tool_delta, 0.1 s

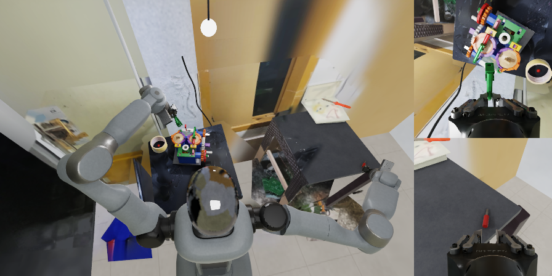R 906 1182 536, 38 75 54, 85 -5 -52, 27. L -187 889 706, 13 89 44, -87 32 -38, 10. Camera 1247, -2 84 54, 100 2 0

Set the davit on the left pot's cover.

R500500500500500500501 L489500523498497517490
